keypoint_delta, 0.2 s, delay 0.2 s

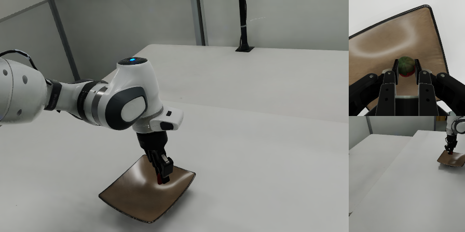R -145 650 736, 1 100 -3, 50 -3 -86, 28. Camera 739, -9 53 84, 99 17 0

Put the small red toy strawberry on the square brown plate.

R459516495511498484483501532
